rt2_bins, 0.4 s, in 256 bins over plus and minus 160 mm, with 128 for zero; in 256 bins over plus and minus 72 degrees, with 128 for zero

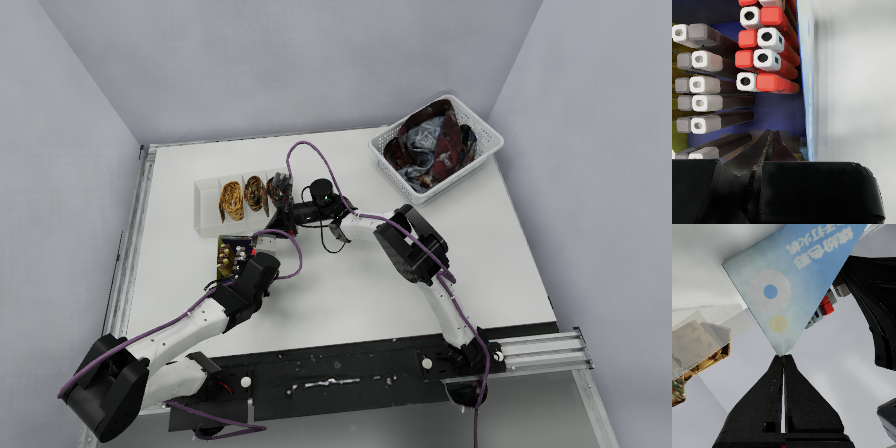R 353 156 106, -3 99 -11, -86 2 50, 0. L 252 191 57, 75 5 -66, -14 -96 -22, 0. Camera -128 -1 987, 48 -3 -87, -9 -100 -2

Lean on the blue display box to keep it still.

0 128 128 127 128 128 128 255 138 126 115 131 128 128 255
